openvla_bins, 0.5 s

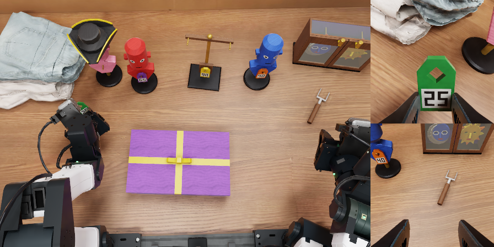R 343 28 726, 11 -59 80, 99 13 -4, 41. L -283 -28 892, -28 -58 76, 83 -55 -11, 27. Camera 899, 0 -33 -94

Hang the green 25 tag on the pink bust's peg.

128 128 128 128 128 128 118 161 97 135 157 107 187 58
